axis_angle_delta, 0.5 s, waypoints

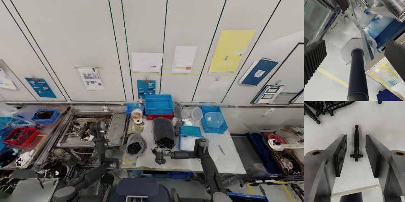R 403 -134 29, 36 -8 -93, -24 -97 -1, 27. L 448 411 161, -6 -2 -100, 64 -77 -3, 74. Camera -49 -49 1315, 70 1 -71, 2 -100 1

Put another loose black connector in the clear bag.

right position: -0.2 0.0 -0.9; rotation: -0.75 0.14 -0.65 0.1; gripper: 2.9
left position: 0.0 0.0 0.0
